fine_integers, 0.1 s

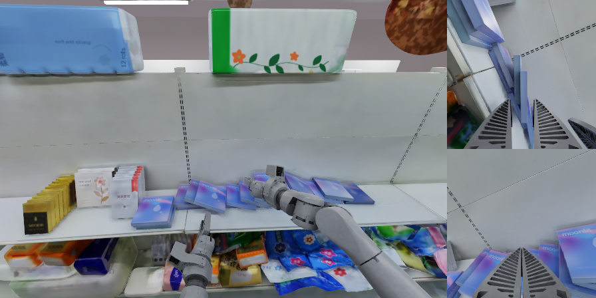R 529 -86 169, 86 36 -35, 23 -90 -36, 0. L 413 87 59, 100 -5 -7, 5 -37 93, 43. Base. Camera -109 25 649, 89 -2 -46, -2 -100 0
52908,-8572,16855,-22749,-22,-14517,0,41263,8653,5902,15601,10070,14071,4350,0,0,0

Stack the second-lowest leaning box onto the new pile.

52917,-8571,16842,-22747,-27,-14524,0,43359,8265,5943,15557,10066,14242,4577,-1,0,-2
